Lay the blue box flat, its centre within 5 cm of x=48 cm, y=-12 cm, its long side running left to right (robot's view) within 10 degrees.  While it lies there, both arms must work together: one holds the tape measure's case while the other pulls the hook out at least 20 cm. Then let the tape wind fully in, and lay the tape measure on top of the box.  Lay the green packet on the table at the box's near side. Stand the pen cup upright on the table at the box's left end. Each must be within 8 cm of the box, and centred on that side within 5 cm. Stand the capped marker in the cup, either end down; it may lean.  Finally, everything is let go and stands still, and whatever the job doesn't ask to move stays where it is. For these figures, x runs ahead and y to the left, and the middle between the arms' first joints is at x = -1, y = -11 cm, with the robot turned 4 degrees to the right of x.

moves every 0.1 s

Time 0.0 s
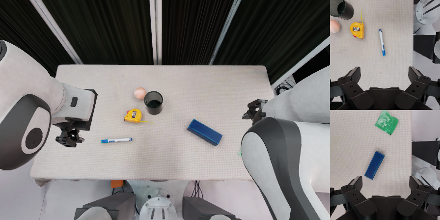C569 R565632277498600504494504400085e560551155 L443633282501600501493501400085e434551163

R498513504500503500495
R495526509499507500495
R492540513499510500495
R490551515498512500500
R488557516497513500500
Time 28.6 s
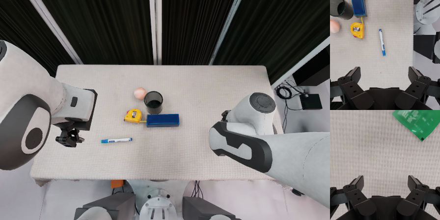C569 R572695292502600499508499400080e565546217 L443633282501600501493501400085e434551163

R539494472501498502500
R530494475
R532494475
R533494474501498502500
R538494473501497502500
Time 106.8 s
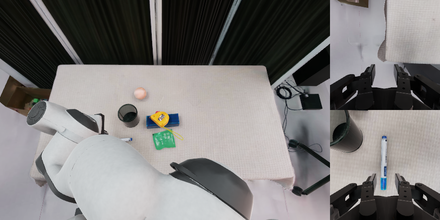C569 R441693283524597500511497401035e511570226 L356656258499600501600501503035e438543186

R496491505503502500500 L500496496499503498500
R496491505503502500500 L500496496499503498500
R496491505503502500500 L500496496499502498500
R496491505503502500500 L500496496499502498500
R497492504503501500500 L501496497499502498500
R499494503 L501496497499502498500
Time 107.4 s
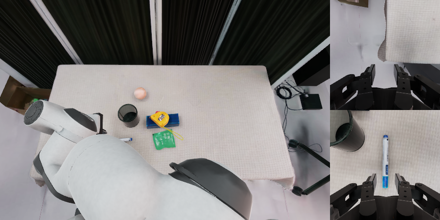C569 R440691284524597501510499401035e510570226 L356656258499600500600501503035e438543186

R501496502 L501496497
R502497501 L501495497
R502497501 L501495497
R502497501 L500496497
R502498500 L501497498
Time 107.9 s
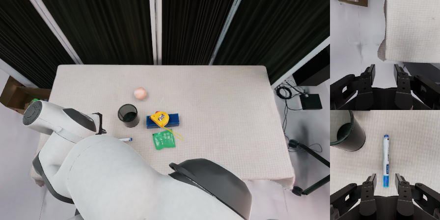C569 R440691285524597502510500401035e510570226 L356655258499600500600501503035e438543186

R502498500 L501497498
R502498500 L501497498
R502498500 L501497498
R502498500 L501497498
R502498500 L501497498
R502498500 L501498499
R502498500 L501498500
R502498499 L502499501
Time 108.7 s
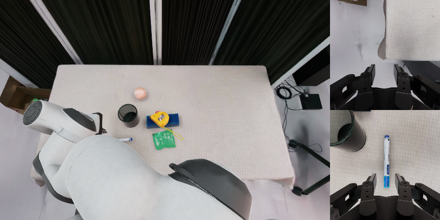C569 R440691285525597502510500400035e510570225 L355655257500600499600500501035e438543186

R501498499 L503499502
R501498499 L503500502
R502513499 L503500502
R502525499 L503500502
R502527499 L503499502
R501534500500501501500 L503500502
R500535501 L503499502
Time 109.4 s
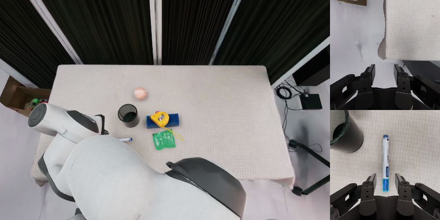C569 R441696284526597502509499400035e509572226 L355655257500600499600500501035e438543186

R499533501 L503499502
R498529501 L503500502
R498524501 L503499502
R497520502 L503499502
R497517502 L503499502
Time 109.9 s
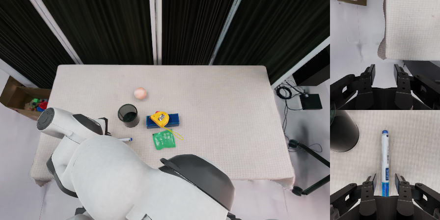C569 R442704284526597501509499400035e507575228 L355655257500600499600500501035e438543186

R497517502 L503499502
R496517502 L503499502
R496518502 L502500502
R496517502 L502500501
R496514503
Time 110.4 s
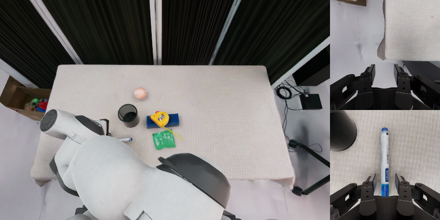C569 R442707284526597501509499400035e506577228 L356655257500600499600500501035e438543186

R496511503
R496509503
R495508503
R495508503
R495508503
R495508503
R495508503
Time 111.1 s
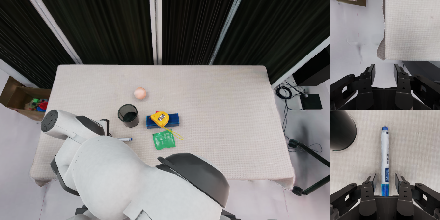C569 R441708284525597502509499400035e506577228 L356655257500600499600500501035e438543186

R496507503
R498506502
R498503502
R498502502
R498502502
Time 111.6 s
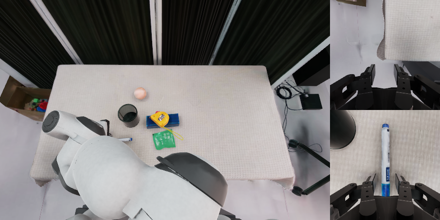C569 R441709284525597502509500400035e505578229 L356655257500600499600500501035e438543186

R498502502500500500465
R498502502500500500465
R499502502500500500466
R499503499500500500480
R499503499499500500484
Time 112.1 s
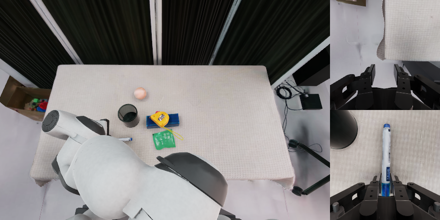C569 R441709285524597503509500400016e505578229 L356655257501600499600499501035e438543186

R499503499499500500484
R499503499499500500484
R499503499
R499503499
R499503499
R499503499
R499503499
R499503499
R499503499
R499503499
R499503499
R499503499
R499503499
R499503499
R499489499
R499475499
R499452499499500503490
R500431498499500505490
R503413496498500510490
R507427493497500509490
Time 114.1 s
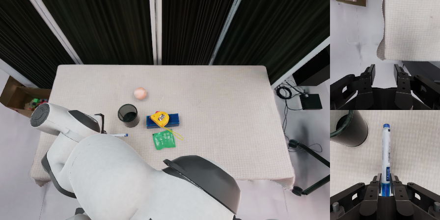C569 R437695288520598505508503400016e509572227 L356655257500600500600500501035e438543186

R511427489495499512490
R517434490494499516490
R519436493494498521490
R521442500495498526490
R525449504495499528490
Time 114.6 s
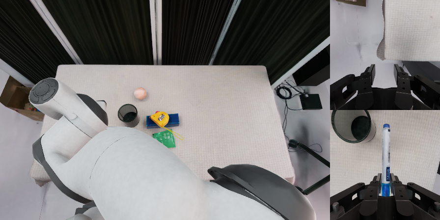C569 R437673291497600501508501400016e522560223 L356655257500600500600500501035e438543186

R527460507496499528490
R527468508497499527490
R526474510498499527490
R524478510498499527490
R524479512498499526490
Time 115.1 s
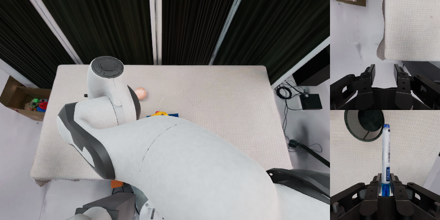C569 R443665300463593495508498400016e534554223 L356655257500600500600500501035e438543186

R523479513499499526490
R522479514500499526490
R520479513500499525490
R517481506500499519490
R514482502500499516490
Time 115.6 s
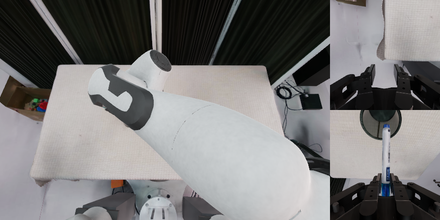C569 R450661309438578494508499400016e540553226 L356655257500600500600500501035e438543186

R510483499500499514490
R507484498500498514490
R507485497500498512490
R506487498500498511490
R506488499500499511490
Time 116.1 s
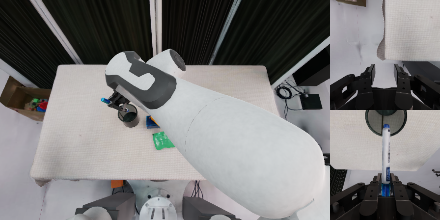C569 R452659312429570493509499400016e542553228 L356655257500600500600500501035e438543186

R505488499500499511490
R504489500500499511490
R503491499501499509490
R501493498501499506490
R500493496501499505490
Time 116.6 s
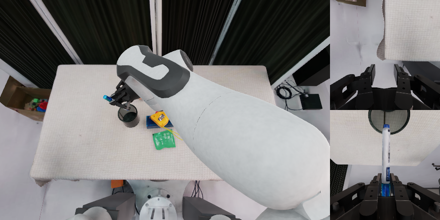C569 R454657313424564492509499400016e544553229 L356655257500600500600500501035e438543186

R498493495501499504490
R498492495501499504490
R498492495501499504490
R499493496501499504490
R499493496501499504490
R499493496501499504490
R499493496501499504490
R499493496501499504490
R500493496501500503490
R501495497
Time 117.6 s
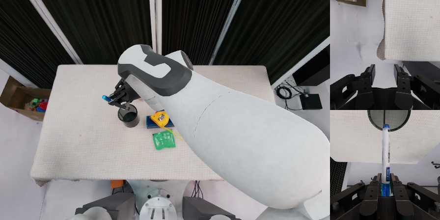C569 R453656313422562492510499400016e544553229 L356655257500600500600500501035e438543186

R502496497
R502497496
R502497496
R502497496
R502497496
R502497496
R502497496
R503497496
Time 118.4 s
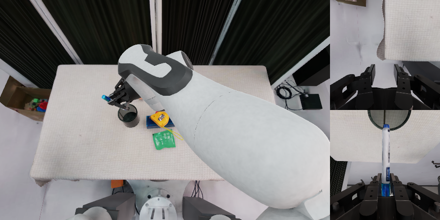C569 R453656313422562492510500400016e544553229 L356655257500600500600500501035e438543186

R503497496
R503497497
R502497497
R502497498
R502498498
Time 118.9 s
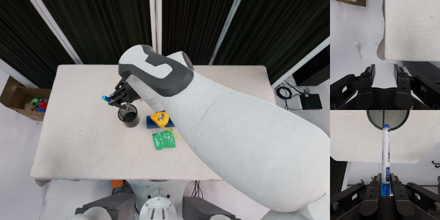C569 R453656312422562492510500400016e544553228 L356655257500600500600500501035e438543186

R501498499
hold
hold
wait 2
R497510498
R493520496
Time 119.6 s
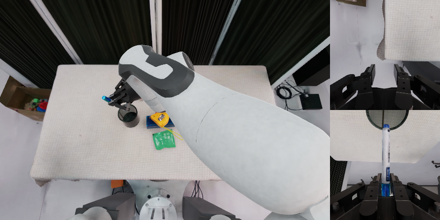C569 R453656312421561492510500400016e544553228 L356655257500600500600500501035e438543186

R495531496
R497539499
R500544503
R501546507
R501545509
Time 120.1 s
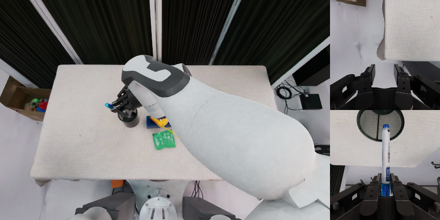C569 R454666309421561492510500400016e543555231 L356655257500600500600500501035e438543186

R501543510
R499533510
R499530511
R498526511
R497525512
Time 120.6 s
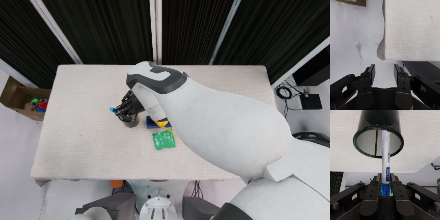C569 R456675308422561492510499401016e542558235 L356655257500600500600500501035e438543186

R497524512
R496523512
R496522513
R496521513
R496520514
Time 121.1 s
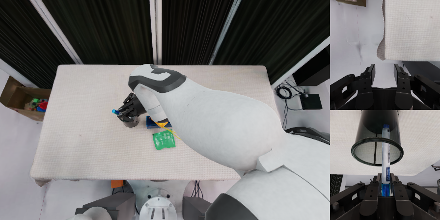C569 R457680308422562492510499401016e541559237 L356655257500600500600500501035e438543186

R495520514
R495517513
R494515513
R494513513
R494512513
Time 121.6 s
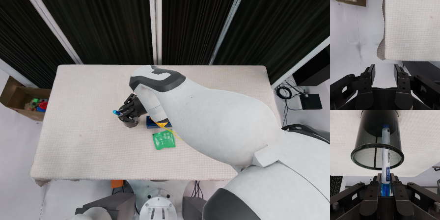C569 R457681308422561492510499401016e541560239 L356655257500600500600500501035e438543186

R494511513
R494511513
R495511511
R495510509
R496509508
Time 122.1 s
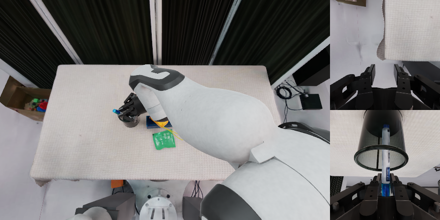C569 R456682309422562492510499400016e540561240 L356655257500600500600500501035e438543186

R496508507
R496507507
R496507507
R496507507
R496507507
R496507507
R497507506
R497506504
R498504502
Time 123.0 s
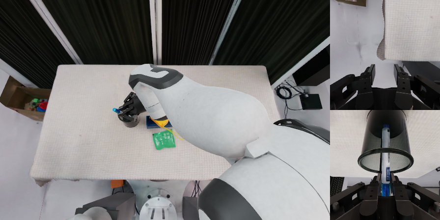C569 R456684311422562492509500400016e540563241 L356655257500600500600500501035e438543186

R498502500
hold
hold
hold
R499500499500500500524
R499500499500500500524
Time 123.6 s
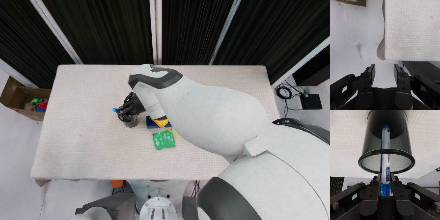C569 R456684311422562492509500400016e540563242 L356655257500600500600500501035e438543186

R500500499500500500524
R500500499500500500517
R500500499500500500506
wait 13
R512491501
R523482502
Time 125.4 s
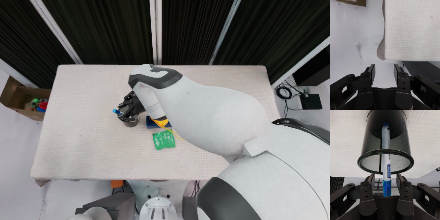C569 R455684311422562493509500400040e539563242 L356655257500600500600500501035e438543186

R540467502500499499500
R553452499500499498500
R557444491500498490500
R556441483499499482500
R550452476499499477500
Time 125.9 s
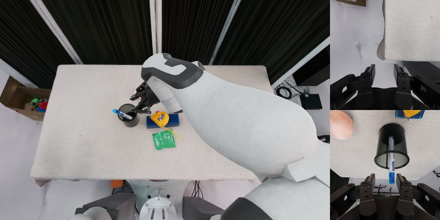C569 R472672316428569494509502400040e545555233 L356655257500600500600500501035e438543186

R544464472500499474500
R543473473501500472500
R544477474501501471500
R545475477502501472500
R546472479502502472500
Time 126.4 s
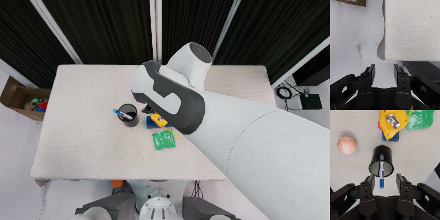C569 R485661311454589495512500401040e550547218 L356655257500600500600500501035e438543186

R547470480503502472500
R548469479502502472500
R548469478502502472500
R549469479502502472500
R543474482502503476500
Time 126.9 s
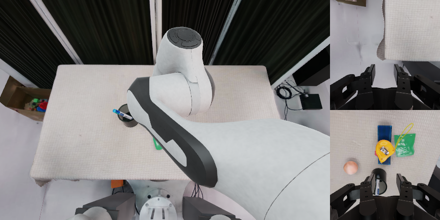C569 R499651306485599498512500401040e554544207 L356655257500600500600500501035e438543186

R536478485502503480500
R525486489501503486500
R518492492501502490500
R514495494501502493500
R513496495501502494500
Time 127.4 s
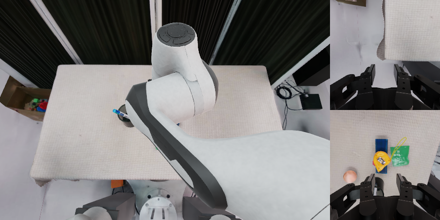C569 R504648304495600499512500401040e555543204 L356655257500600500600500501035e438543186

R512496495501503494500
R512496495501503494500
R512496495501503494500
R512496495501502495500
R512496495500502495500
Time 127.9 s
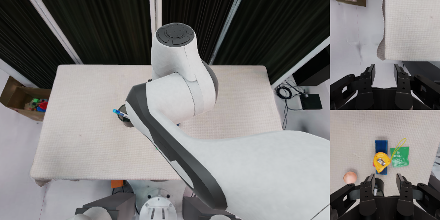C569 R504648304496600499511500401040e555543204 L356655257500600500600500501035e438543186

R510496495500502496500
R510495495501502496500
R509495496501502496500
R509495496501502496500
R509495496501502496500
